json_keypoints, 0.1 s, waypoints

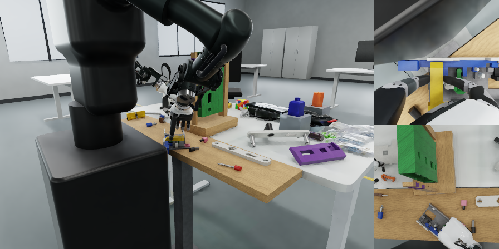R 189 -70 44, -23 14 -96, 53 85 0, 17, tips -3 117 203, -4 155 208, -13 120 143, -34 125 145, -52 130 146. L 394 221 29, -13 -23 -97, 86 -50 0, 33, tips 11 108 207, 12 162 212, 20 120 144, 41 126 145, 59 131 145. Camera -231 -769 348, 55 78 -30, 81 -58 -1
{"right": {"points": [216.0, -87.1, 159.4, 179.1, -86.1, 43.7, 198.7, -54.6, 43.7], "thumb": [-3.0, 117.1, 202.8], "index": [-3.8, 155.1, 208.1], "middle": [-12.7, 120.2, 143.3], "ring": [-33.8, 124.7, 144.7], "little": [-51.8, 130.4, 146.1]}, "left": {"points": [409.4, 248.0, 144.5, 416.7, 207.7, 28.7, 371.0, 234.3, 28.6], "thumb": [10.6, 108.4, 206.6], "index": [12.3, 161.7, 211.5], "middle": [20.2, 119.7, 144.0], "ring": [40.6, 125.6, 145.0], "little": [58.5, 130.8, 145.5]}}

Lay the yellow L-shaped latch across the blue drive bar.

{"right": {"points": [214.9, -89.0, 154.0, 182.3, -80.9, 38.4, 192.9, -63.9, 38.3], "thumb": [-3.0, 117.0, 202.8]}, "left": {"points": [410.2, 247.6, 143.8, 419.5, 205.9, 28.0, 369.6, 235.0, 27.9], "thumb": [10.6, 109.4, 206.4], "index": [12.2, 160.9, 211.2]}}
